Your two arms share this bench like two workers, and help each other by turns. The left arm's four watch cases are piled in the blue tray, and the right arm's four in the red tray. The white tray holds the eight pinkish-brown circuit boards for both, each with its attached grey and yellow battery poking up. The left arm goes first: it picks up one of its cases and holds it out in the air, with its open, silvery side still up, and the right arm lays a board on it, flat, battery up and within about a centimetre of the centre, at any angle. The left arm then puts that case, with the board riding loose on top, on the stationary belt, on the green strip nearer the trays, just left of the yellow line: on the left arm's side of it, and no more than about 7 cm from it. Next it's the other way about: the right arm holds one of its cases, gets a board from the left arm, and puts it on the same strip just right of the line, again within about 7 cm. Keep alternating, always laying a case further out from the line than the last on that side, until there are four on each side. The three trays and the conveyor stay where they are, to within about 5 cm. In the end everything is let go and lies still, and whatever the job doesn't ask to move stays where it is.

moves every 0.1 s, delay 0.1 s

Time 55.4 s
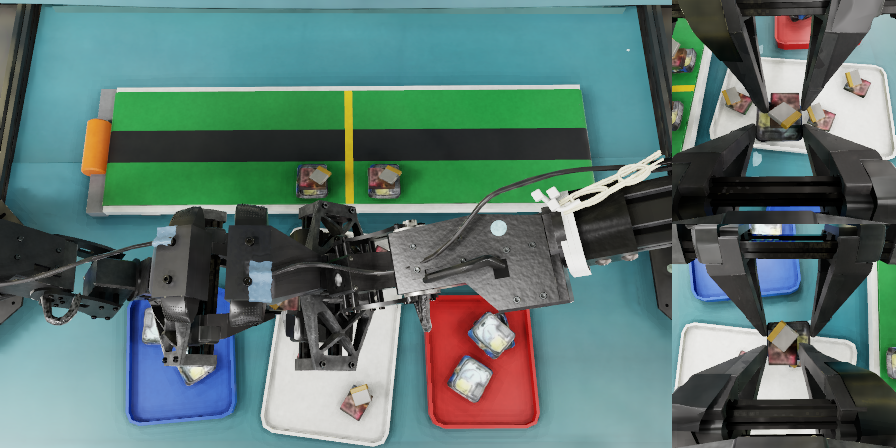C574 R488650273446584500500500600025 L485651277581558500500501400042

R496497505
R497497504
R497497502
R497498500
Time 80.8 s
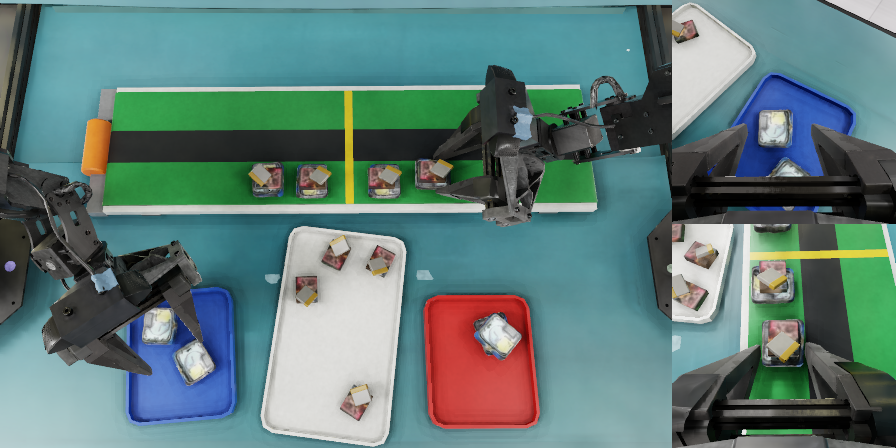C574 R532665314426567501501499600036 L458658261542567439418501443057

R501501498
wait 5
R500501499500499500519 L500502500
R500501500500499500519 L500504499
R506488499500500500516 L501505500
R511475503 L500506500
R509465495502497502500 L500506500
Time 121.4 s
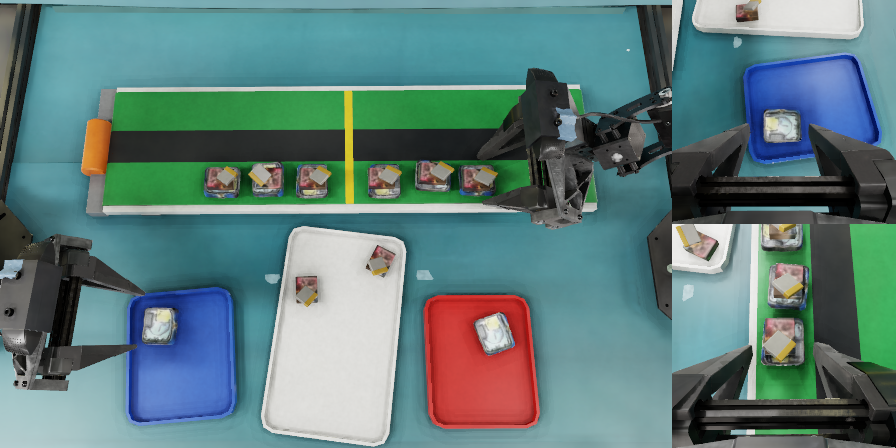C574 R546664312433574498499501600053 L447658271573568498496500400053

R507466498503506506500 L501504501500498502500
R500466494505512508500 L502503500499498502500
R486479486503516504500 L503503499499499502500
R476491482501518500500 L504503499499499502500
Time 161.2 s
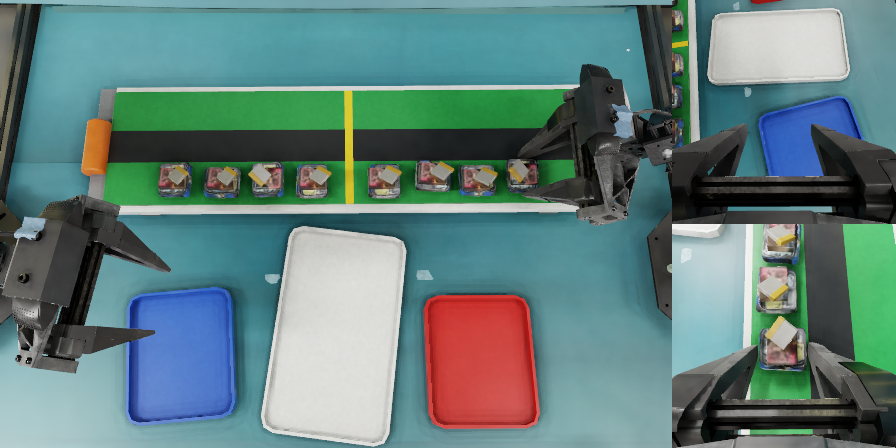C574 R558664313432573500500500600042 L458640273571570490486500401057

hold
hold
R500500500500500500519
R500500499500500500519
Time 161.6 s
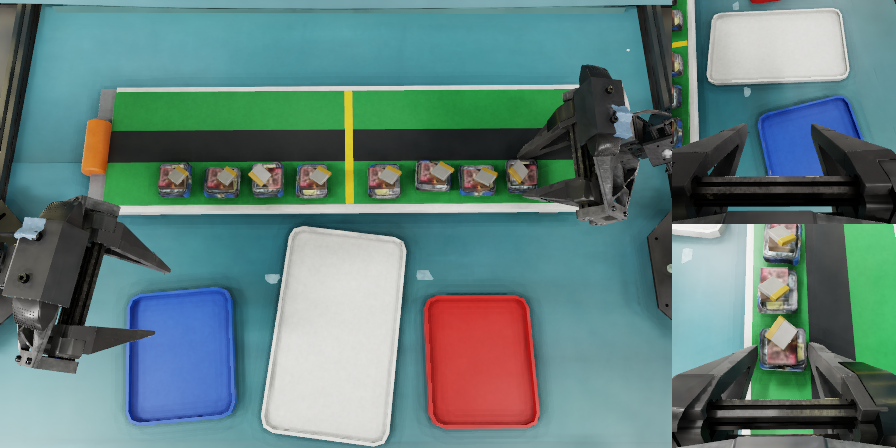C574 R558664313432573500499500600042 L458640273571570490486500401057

R500500500500500500517
R500498504
R500498504
R500499504
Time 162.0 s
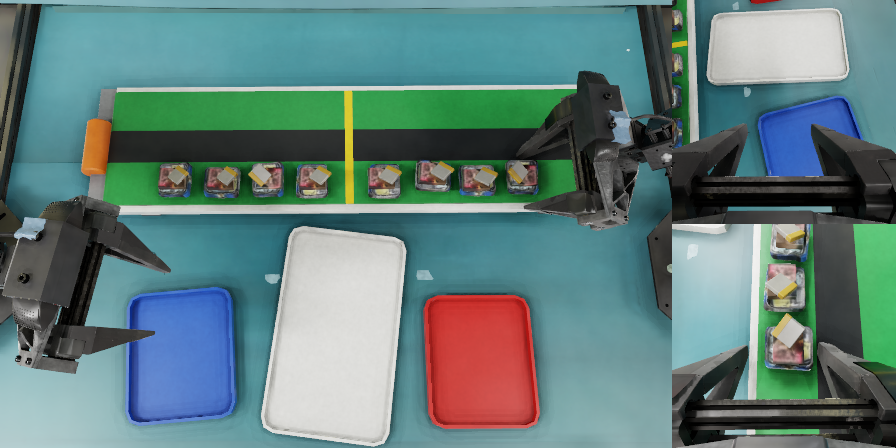C574 R558665312433574498498500600060 L458640273571570490486500401057

R500498504
R506488502
R510478503
R514463503
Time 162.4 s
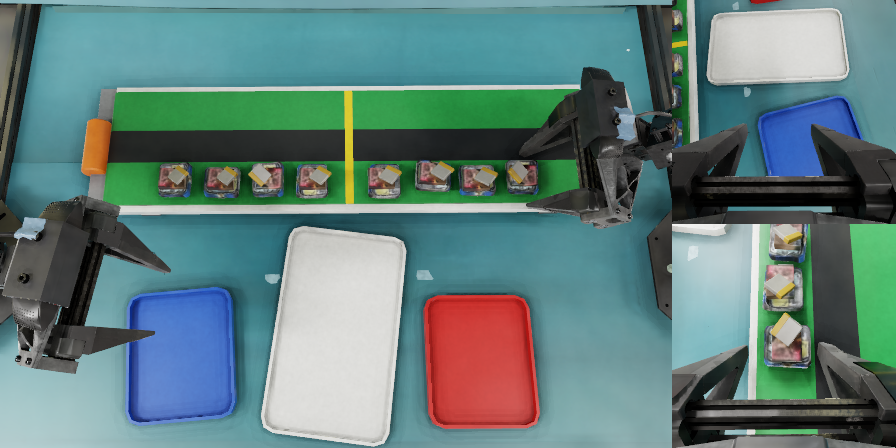C574 R559663312432574499499501600060 L458640273571570490486500401057

R517455501
R512447502503498499500
R506444504503498499500
R502461504503498499500
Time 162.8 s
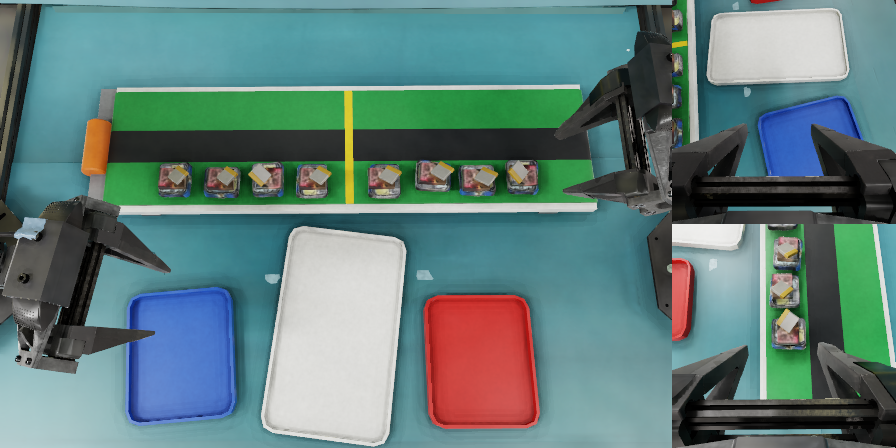C574 R564650311432574499500502600060 L458640273571570490486500401057

R500481504
R498492506
R497494506
R497495506
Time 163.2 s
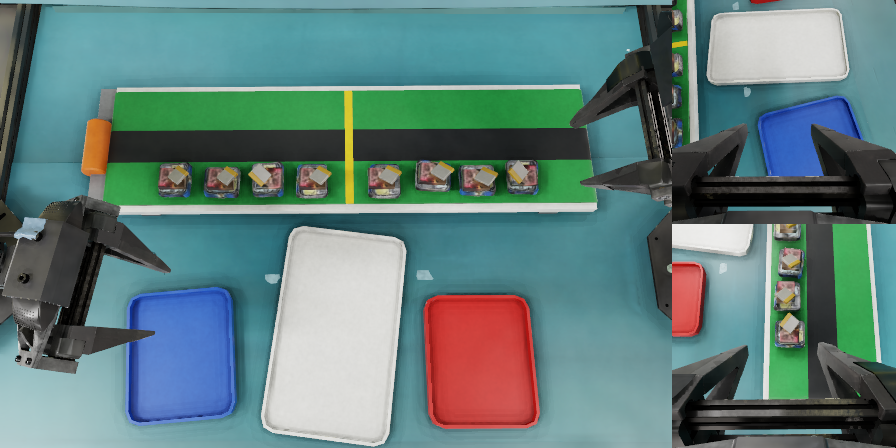C574 R566642311434575498497500600060 L458640273571570490486500401057

R497495506
R498496504
R499498503
R499499502
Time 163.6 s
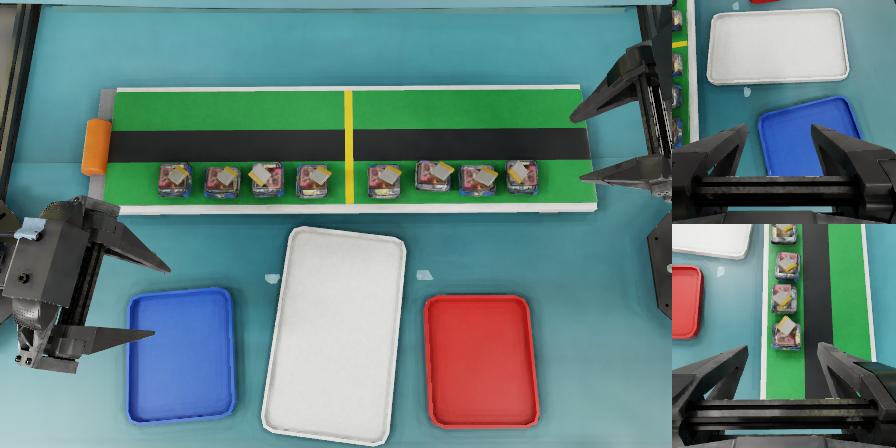C574 R565640312433574499498500600060 L458640273571570490486500401057

hold
hold
hold
hold
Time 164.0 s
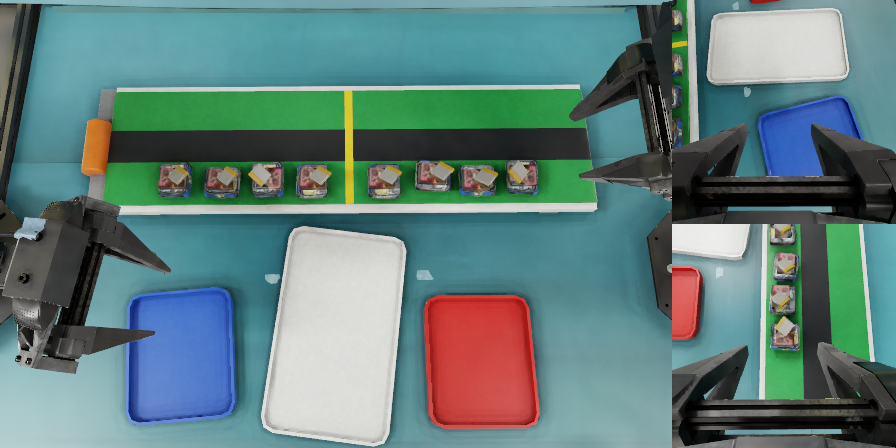C574 R565640312433574499498500600060 L458640273571570490486500401057

hold
hold
hold
hold
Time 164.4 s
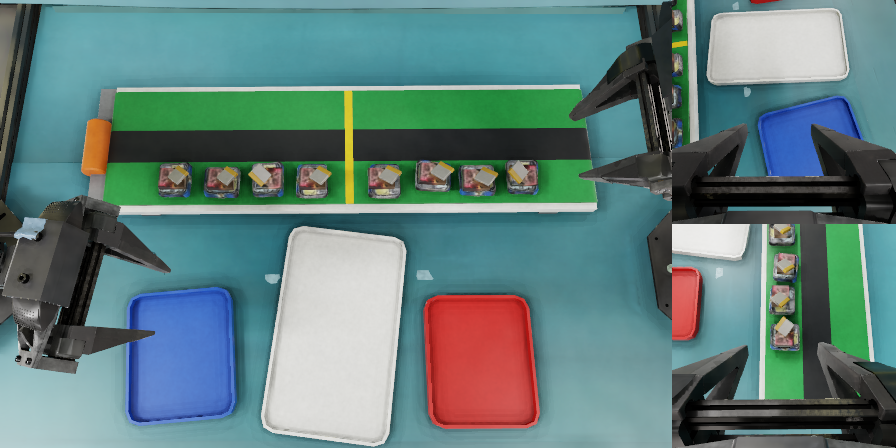C574 R565640312433574499498500600060 L458640273571570490486500401057

hold
hold
hold
hold
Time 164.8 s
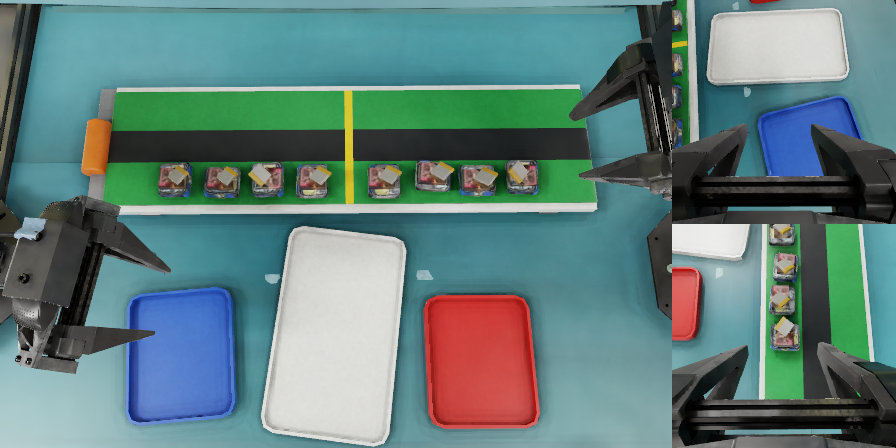C574 R565640312433574499498500600060 L458640273571570490486500401057

hold
hold
hold
hold
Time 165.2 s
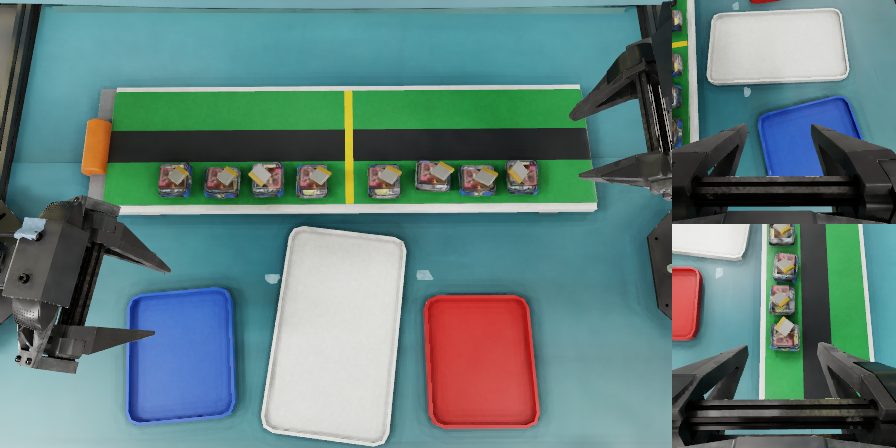C574 R565640312433574499498500600060 L458640273571570490486500401057

done
